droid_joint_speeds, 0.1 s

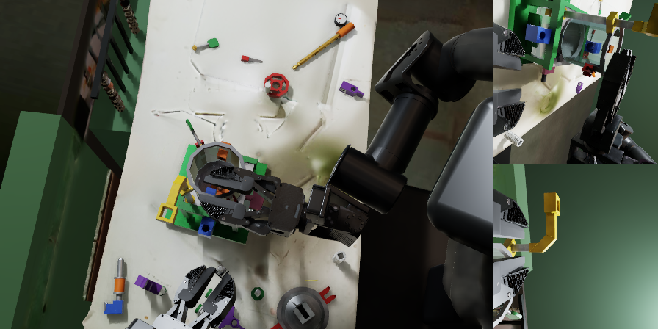R joints 163 -154 -110 -120 -20 7 -75, 424 -3 229, 100 -1 0, -1 -100 -1, 23. L joints -65 54 -98 -75 65 -11 -73, 376 129 131, -28 -91 -32, -93 17 32, 24. Camera 304 198 1105, 8 -29 -96, -97 -26 0

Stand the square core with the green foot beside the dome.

[0.00, 0.00, 0.00, 0.00, 0.00, 0.00, 0.00, 0.72, 0.07, 0.02, -0.05, 0.12, -0.48, -0.59, -0.11, 0.70]
